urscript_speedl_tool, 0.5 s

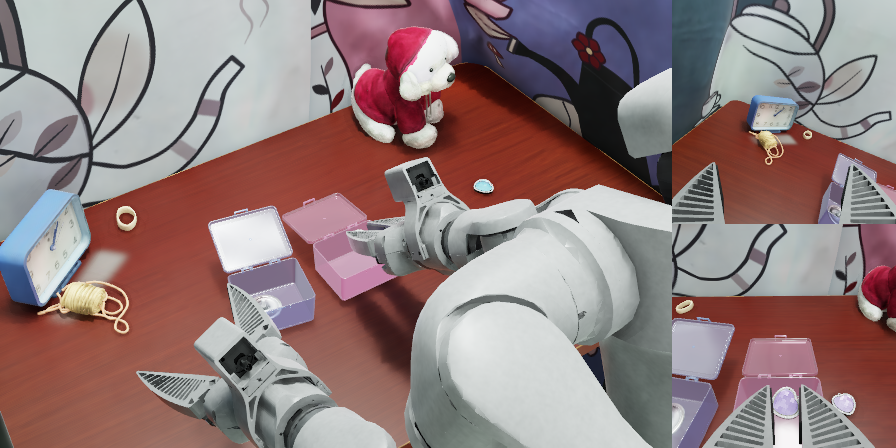R 38 927 987, -43 60 68, 84 0 54, 25. L -154 823 717, -54 35 76, 69 -33 64, 119. Base. Camera 1004, 0 68 74, 100 0 0

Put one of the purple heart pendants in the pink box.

speedl(in_tool([-0.018, -0.007, 0.035, -0.01, -0.11, 0.00]), a=5) # right
rq_move(255) # right
speedl(in_tool([0.000, 0.000, 0.000, 0.00, 0.00, 0.00]), a=5) # left
rq_move(2) # left
set_base([0.000, 0.000, 0.000])
